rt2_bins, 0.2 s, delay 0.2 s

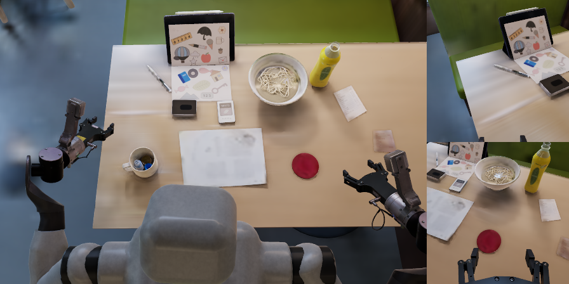R 262 -431 260, 75 31 -58, 38 -92 0, 71. L 453 319 127, 75 -31 -59, -37 -93 1, 55. Camera -49 -28 1262, 36 -1 -93, 0 -100 1

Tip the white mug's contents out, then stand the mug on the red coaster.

0 128 128 128 128 128 128 0 113 129 124 130 131 100 56
